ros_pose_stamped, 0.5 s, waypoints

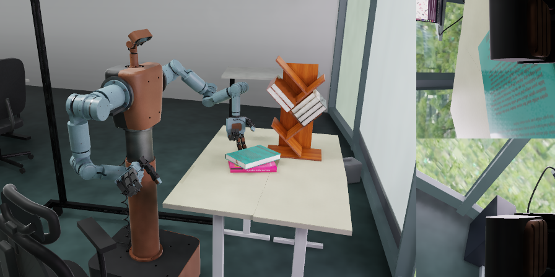R 276 -420 126, 78 1 -62, -1 100 1, 145, tips -79 -43 124, -126 -204 92, -101 -217 86, -14 -82 62, 5 -92 53. L 488 329 112, 63 -78 3, -27 -26 -92, 123, tips -79 55 118, -107 191 103, -83 205 98, -12 83 62, 8 92 53. Camera 980 -1679 856, -32 88 -34, 94 34 0
right_pose: {position: {x: 0.2758, y: -0.4202, z: 0.1260}, orientation: {x: 0.000, y: 0.901, z: 0.008, w: 0.434}}
right_gripper: {position: 0.1447}
right_thumb: {thumb_x: -0.0787, thumb_y: -0.0426, thumb_z: 0.1237}
right_index: {index_x: -0.1256, index_y: -0.2040, index_z: 0.0916}
right_middle: {middle_x: -0.1007, middle_y: -0.2174, middle_z: 0.0860}
right_ring: {ring_x: -0.0141, ring_y: -0.0816, ring_z: 0.0617}
right_little: {little_x: 0.0055, little_y: -0.0918, little_z: 0.0527}
left_pose: {position: {x: 0.4881, y: 0.3289, z: 0.1116}, orientation: {x: -0.354, y: 0.598, z: -0.711, w: 0.105}}
left_gripper: {position: 0.1227}
left_thumb: {thumb_x: -0.0792, thumb_y: 0.0548, thumb_z: 0.1184}
left_index: {index_x: -0.1073, index_y: 0.1911, index_z: 0.1030}
left_middle: {middle_x: -0.0833, middle_y: 0.2052, middle_z: 0.0980}
left_ring: {ring_x: -0.0122, ring_y: 0.0827, ring_z: 0.0616}
left_little: {little_x: 0.0083, little_y: 0.0916, little_z: 0.0530}

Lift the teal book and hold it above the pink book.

right_pose: {position: {x: 0.2758, y: -0.4200, z: 0.1260}, orientation: {x: 0.000, y: 0.901, z: 0.008, w: 0.434}}
left_pose: {position: {x: 0.4884, y: 0.3243, z: 0.0974}, orientation: {x: -0.393, y: 0.609, z: -0.674, w: 0.139}}
left_gripper: {position: 0.1102}
left_thumb: {thumb_x: -0.0783, thumb_y: 0.0582, thumb_z: 0.1171}
left_index: {index_x: -0.1028, index_y: 0.1824, index_z: 0.1077}
left_middle: {middle_x: -0.0791, middle_y: 0.1967, middle_z: 0.1033}
left_ring: {ring_x: -0.0121, ring_y: 0.0824, ring_z: 0.0610}
left_little: {little_x: 0.0083, little_y: 0.0915, little_z: 0.0528}
